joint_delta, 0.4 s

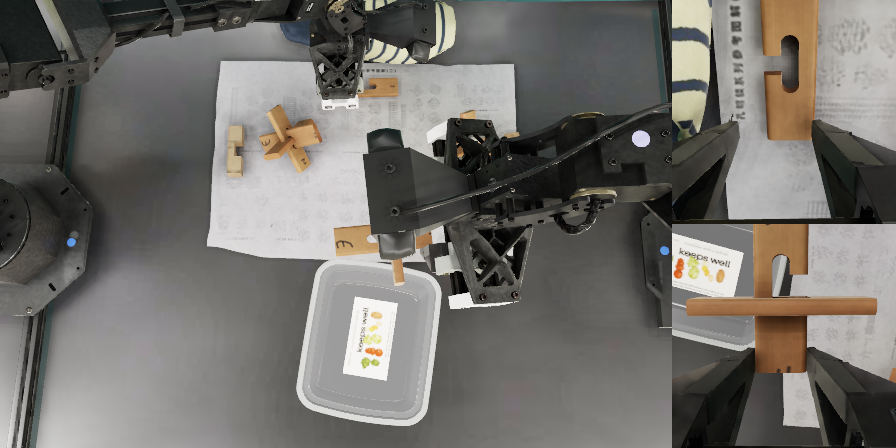R joints 3 -5 7 1 66 -4, -24 -56 245, -4 37 -93, 99 12 1, 27. L joints 29 33 -6 -1 59 27, 242 33 30, 3 -7 -100, -100 -4 -3, 39. Camera -141 14 790, 22 3 -98, 3 -100 -2

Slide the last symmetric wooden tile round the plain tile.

R500500500500500500473 L503447609485373523501
